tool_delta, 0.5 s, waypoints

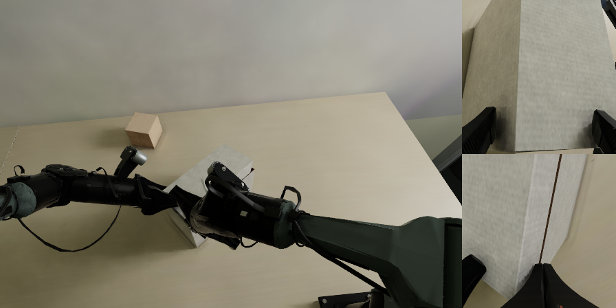R -68 542 204, -26 93 26, 75 37 -54, 0. L -141 555 268, 81 56 16, 54 -60 -60, 78. Camera 723, 0 82 57, 100 0 0

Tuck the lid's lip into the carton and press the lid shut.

R497524490500500500500 L487490509511496507499
